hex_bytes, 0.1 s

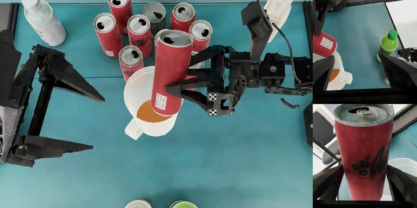R 26 503 194, -98 20 7, 17 57 80, 55. L -95 419 98, 85 50 -16, -18 -1 -98, 64. Camera 807, -1 96 28, 100 1 0

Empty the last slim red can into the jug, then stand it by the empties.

83C8947AA7B883679A54F800800800800800800000
